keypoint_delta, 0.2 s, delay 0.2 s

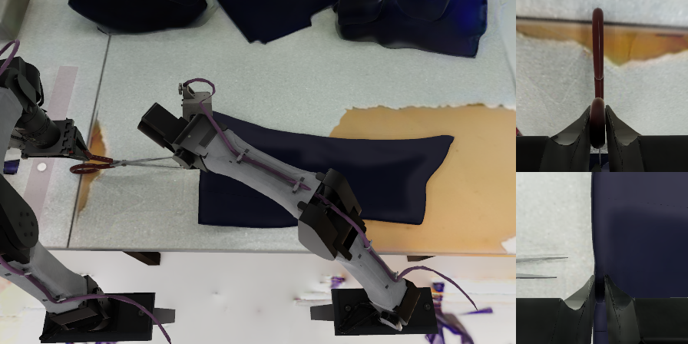R -100 772 341, -2 85 53, 100 0 5, 9. L -364 758 333, 0 100 -3, -5 3 100, 12. Camera 852, 4 93 37, 100 -4 0

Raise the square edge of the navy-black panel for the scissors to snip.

R499507500510502498492502497 L527492544501500494500502518
